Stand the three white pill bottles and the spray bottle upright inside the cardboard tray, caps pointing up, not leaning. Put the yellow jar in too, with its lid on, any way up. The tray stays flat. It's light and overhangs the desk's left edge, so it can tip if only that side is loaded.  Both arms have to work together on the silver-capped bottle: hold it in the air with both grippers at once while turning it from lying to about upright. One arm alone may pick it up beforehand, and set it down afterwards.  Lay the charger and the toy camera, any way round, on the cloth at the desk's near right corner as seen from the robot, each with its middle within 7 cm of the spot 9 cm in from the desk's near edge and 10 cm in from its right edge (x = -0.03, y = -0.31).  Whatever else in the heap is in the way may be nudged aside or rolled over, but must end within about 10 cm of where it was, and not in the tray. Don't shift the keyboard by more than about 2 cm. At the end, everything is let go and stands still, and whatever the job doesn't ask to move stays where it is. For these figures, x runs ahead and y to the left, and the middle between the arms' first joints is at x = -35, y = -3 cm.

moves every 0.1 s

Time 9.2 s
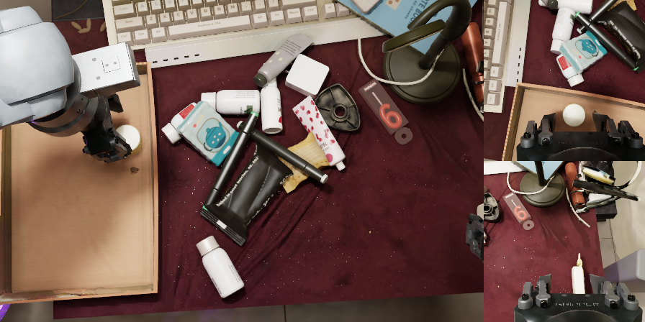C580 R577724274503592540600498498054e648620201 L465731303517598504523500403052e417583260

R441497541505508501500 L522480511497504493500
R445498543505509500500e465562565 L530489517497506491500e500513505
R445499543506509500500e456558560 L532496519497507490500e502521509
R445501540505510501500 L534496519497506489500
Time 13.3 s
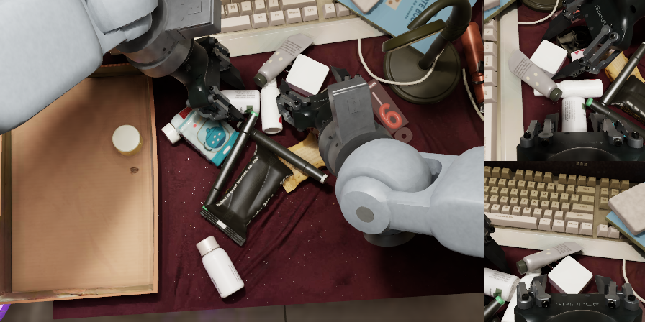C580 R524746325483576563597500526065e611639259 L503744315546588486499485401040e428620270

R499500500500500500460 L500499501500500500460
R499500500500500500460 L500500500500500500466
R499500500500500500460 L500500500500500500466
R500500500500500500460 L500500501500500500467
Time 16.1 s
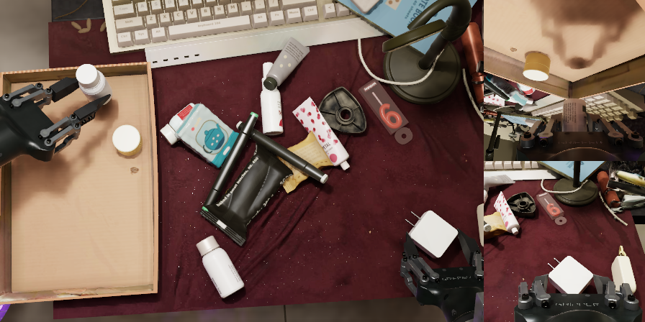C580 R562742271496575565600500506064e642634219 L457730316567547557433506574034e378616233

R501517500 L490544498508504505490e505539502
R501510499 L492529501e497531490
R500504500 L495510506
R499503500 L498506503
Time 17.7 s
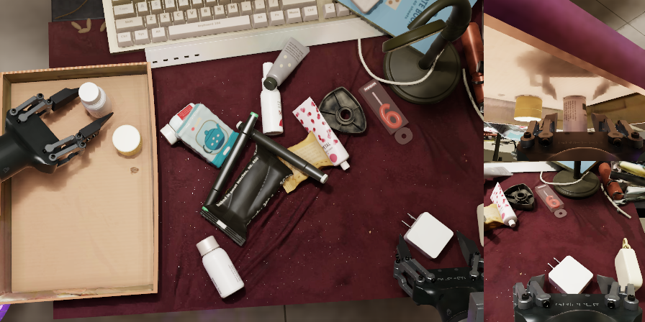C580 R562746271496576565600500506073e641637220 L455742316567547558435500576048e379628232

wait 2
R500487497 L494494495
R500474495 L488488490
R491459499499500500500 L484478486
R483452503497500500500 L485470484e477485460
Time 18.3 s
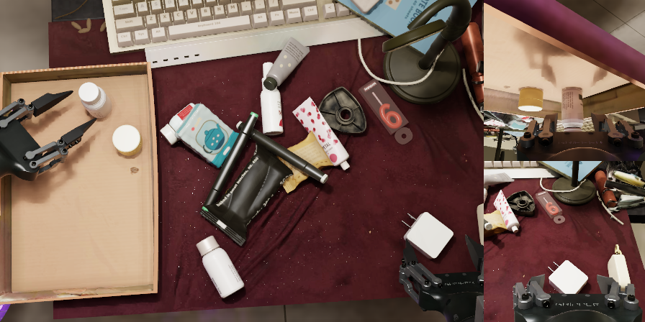C580 R562736269498578563600498505073e642633219 L449735312567547558435500576048e375623225

R463462521494500502500 L495459491498500501500e478484457
R451477535491500502500e478522542 L506453497497500502500
R443481546491498501500e467527554 L532461501493502508500
R446484546491500500500 L546479498487503515500
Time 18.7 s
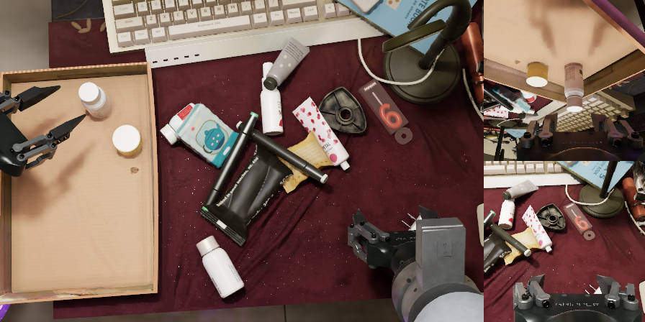C580 R546729277498586551600499505073e635638231 L449723311562557555434500575048e369617213

R446484547492500501500 L557483497485505518500
R446485547491500501500 L557486498485504519500
R449487547490500500500 L550500500487504516500e528499552
R449488547491500499500 L544514501489504514500e535506554
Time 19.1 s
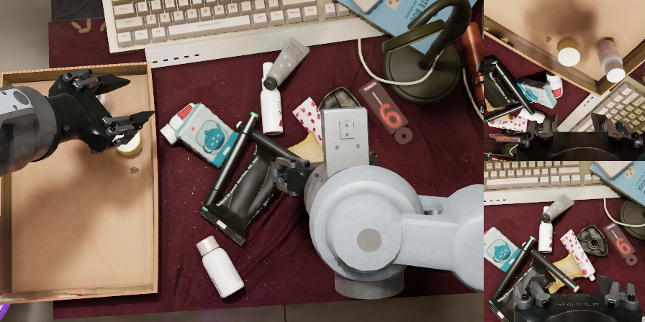C580 R522724294498594534600500506073e614642254 L473721310544583534438501578048e378613232

R461504540493501499500 L525528503493501508500
R472518533495501500500e464494526 L514530506498501503500
R488524518497501500500e480492516 L500529503
R498519512 L502520502
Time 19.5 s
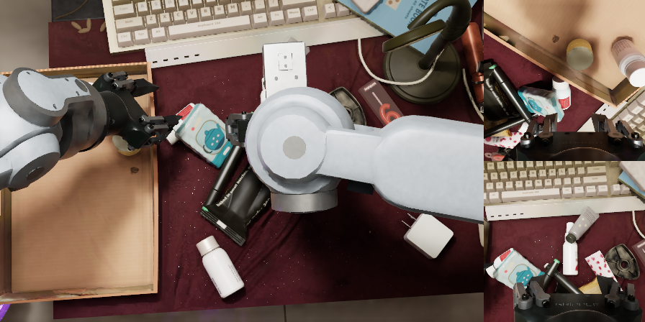C580 R512730305498596528600500505073e601641264 L479731312540586530439501579048e385617243

R501512504 L500510502
R500504501 L500505500
hold
hold
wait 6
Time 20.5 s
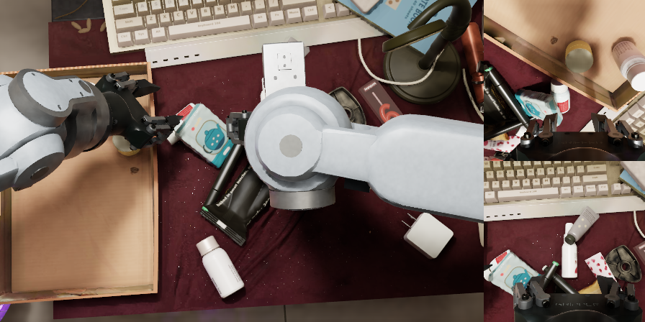C580 R512732305498596528600500505073e600641264 L479733312540587530439501579048e386618243

R500506509505500500464 L501502501500500500492
R500511519510499500464 L502503502500499500492
R501517512506499500473 L503506504500499500494
R501519506502500500491 L505507506
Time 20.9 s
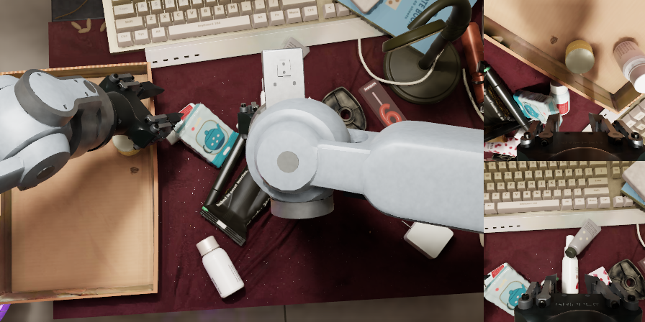C580 R511735311497593537600500506039e600643264 L479734313540587530438501578041e387619245

R501517505 L504507505
R501516504e495501502 L502507503
R501514505e495500502 L504505497
R502513506 L507502493
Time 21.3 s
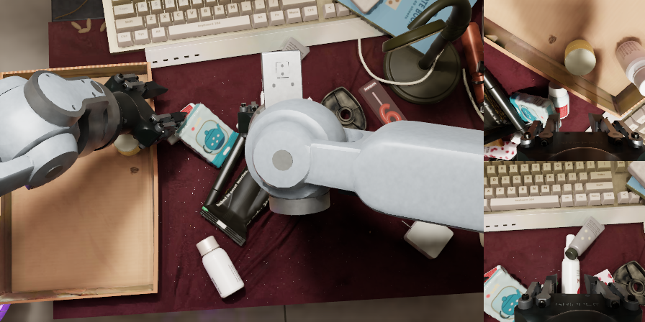C580 R511742312497593537600500506038e598645264 L480737314539587531438500578040e389620246

R501511506 L510504490
R501511502 L510506491
R501508501 L508510493
R501506501 L507512496
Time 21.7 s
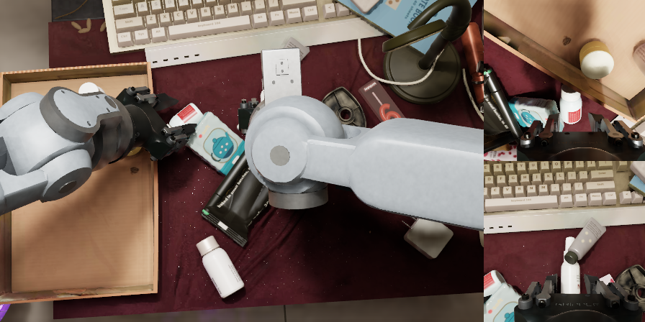C580 R511745315498593538600500506038e597646264 L484741310540586531438501578040e390623247

R500504500 L504513498
L501512499
L499507499
L500502499
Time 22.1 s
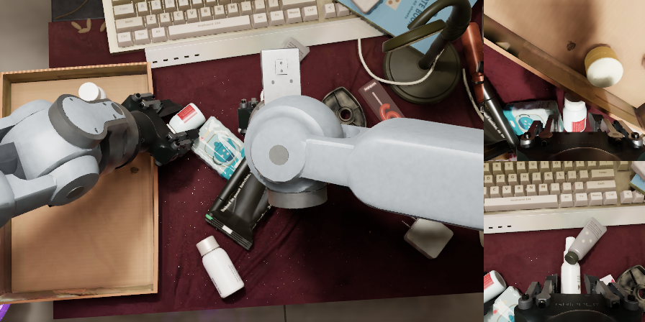C580 R511746315498593538600500506038e597646264 L484745310540587531438501578040e392625248

hold
hold
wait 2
R500500500500500500463 L501499500500500500460
R500500500500500500463 L501500500500500500460
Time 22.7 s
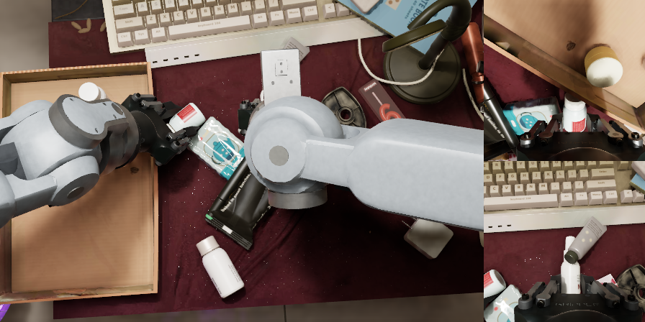C580 R511746315498593537600500506027e597646264 L485745310540587531438501578031e392625248

R500500500500500500474 L500500500500500500469
R500500500500500500475 L500500500500500500469
R500500500500500500475 L500500501500500500469
R500495499 L500485501
R500490498500499500490 L500471500
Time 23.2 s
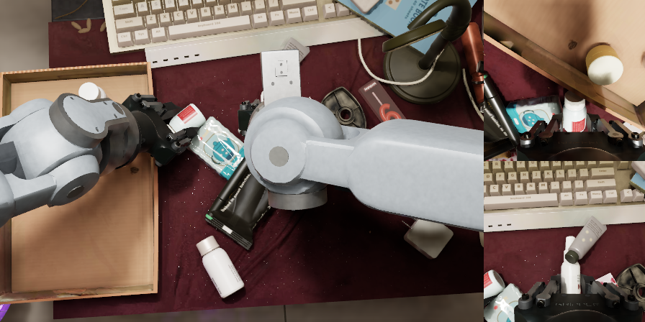C580 R511746314498593537600500506027e597646264 L485742309539587530438501578031e390624247

R500488499500494500490 L498460501498493496490
R500489502501489500490 L495458498495486492490
R501491502501487500490 L491473495491478487490
R501492500500487500490 L490488494488473483490
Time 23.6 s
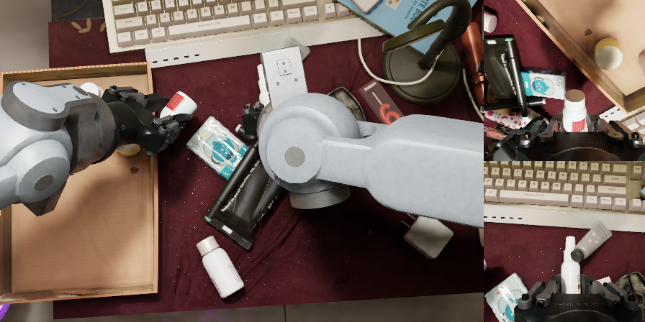C580 R511743313493593536598500520027e600643264 L483729309543584532425514564031e384620240

R500491501500487500490 L486498491486471482490
R500491501501487500490 L485496494486470482490
R501491501501487500490 L486495494485471482490
R501492500500487500490 L487496494484472482490e485511471
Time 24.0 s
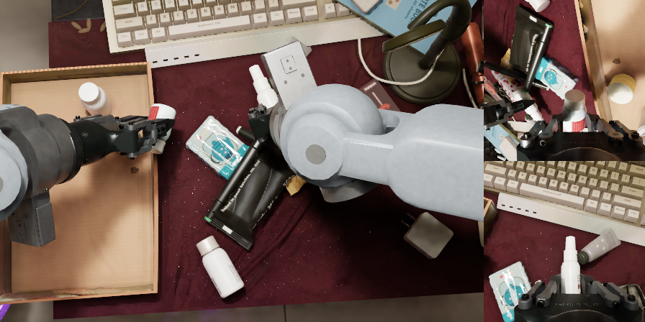C580 R511740313485593534591500541027e604638263 L477728305552578535415550515031e376624228

R500491500501487501490 L486497495484472482490e487511472
R500490499502487501490 L485497495484472481490
R497487494504489503490e511477499 L485497494483473481490
R494483492507490506490e514476497 L486498494482474481490
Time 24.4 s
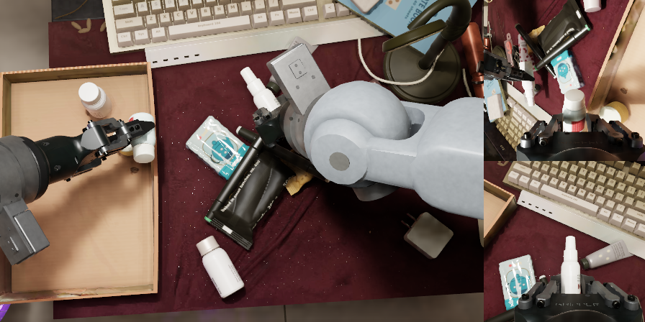C580 R510737312477591533584501554027e608632263 L472727302558573538432568473031e372627219

R493481488509491507490 L486498496481475481490
R492482485508494508490 L484499496481475481490
R489482482508494509490 L483499497481475481490
R490482483508494509490 L483500495480476481490
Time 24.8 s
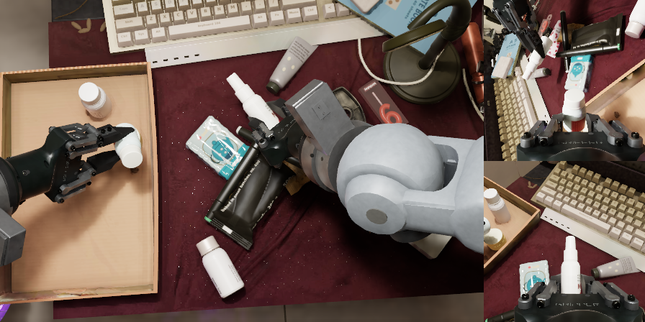C580 R506729308463583542577502564027e615629258 L467727299564566540471569433031e369626211

R491484481507494509490 L483500496480477480490e495503482
R490483483508494509490 L483500496479478480490e496504483
R491484482508494508490 L482502495478479480490
R490484482508494508490 L483501496478479480490
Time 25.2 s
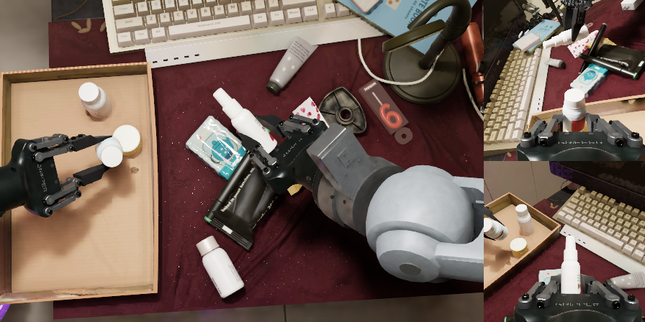C580 R502721301448570549570502571027e623629252 L461727296571557542520541411031e368627205

R490483482508494509490 L482502496477479480490
R491483482508494509490 L483502496477480480490
R492484483508494508490 L485523497482485485490
R491484483508494508490 L488543497488489489490
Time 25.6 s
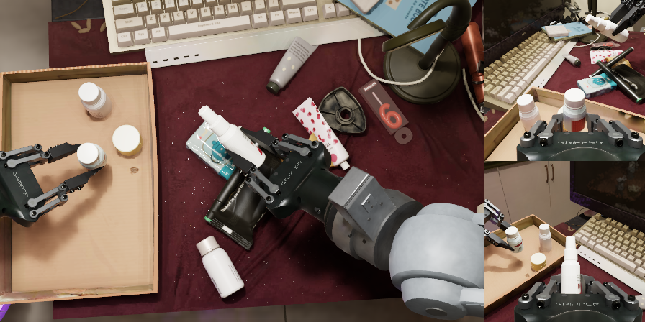C580 R498714295436556552563500578027e627630247 L457732295574550545549505413031e368629204

R492485485506495508490e510507485 L493541497493494495490
R493488487505495507490e509507486 L493529499e505518503
R495490492504497505490 L496512504e503512499
R497492495503498503490 L498506502
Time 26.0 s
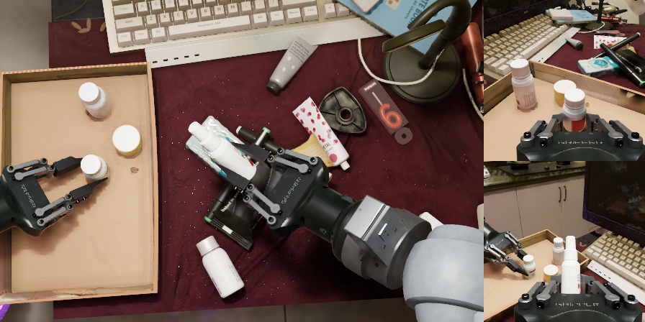C580 R496710291428547551558500582027e630632243 L455742293574550545552500414031e370636206

R498495497 L498501503
R499498498
hold
R499498500
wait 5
L500500500500500500521
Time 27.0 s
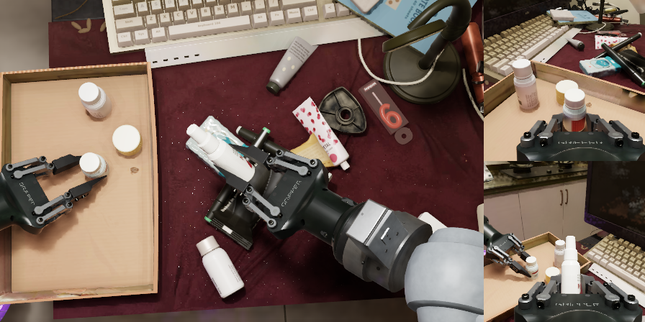C580 R495710290427546551557499582027e630632242 L455742294574550545552500415031e370636206

L500500500500500500521
L500500500500500500519
L501499500500500500506
hold
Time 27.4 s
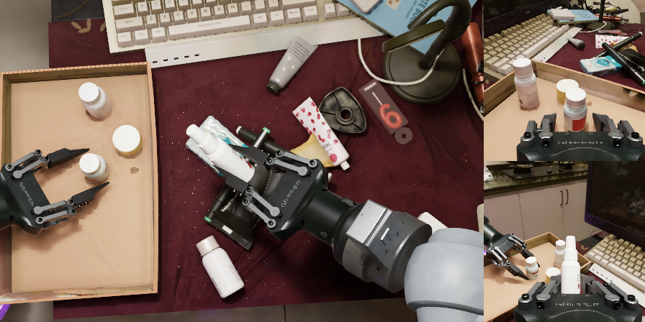C580 R495709290427546551557499582027e630632242 L455743294574550545552500415052e370636206

hold
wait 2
L491491495
L481484489
L480466490
